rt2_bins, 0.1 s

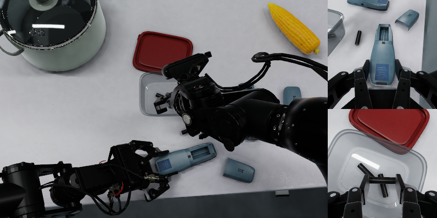R 451 -10 54, 43 17 -89, 38 -92 1, 41. L 284 8 20, 30 -71 -64, -92 -39 0, 52. Camera 147 11 877, 30 1 -95, 2 -100 -1

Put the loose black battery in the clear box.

0 129 128 126 128 128 128 164 128 128 128 128 128 128 221
